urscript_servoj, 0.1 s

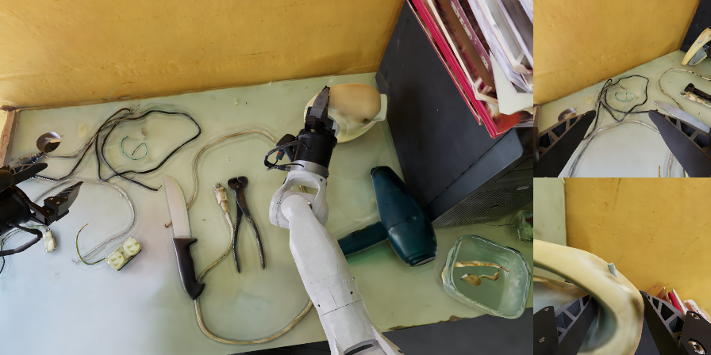R joints -80 -90 65 -79 -105 37 -2, 583 -114 164, 97 -18 17, -10 31 94, 53. L joints 122 -58 -135 -115 -17 36 -53, 360 409 150, 78 -30 -55, -37 -93 -3, 82. Camera 112 -20 799, 40 4 -91, 9 -100 0
servoj([-1.3896, -1.5720, 1.1363, -1.3720, -1.8365, 0.6525, -0.0277]) # right
rq_move(91) # right
servoj([2.1223, -1.0069, -2.3644, -1.9984, -0.2940, 0.6243, -0.9326]) # left
rq_move(0) # left

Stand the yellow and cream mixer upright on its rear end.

servoj([-1.3882, -1.5763, 1.1417, -1.3570, -1.8275, 0.6545, -0.0361]) # right
rq_move(215) # right
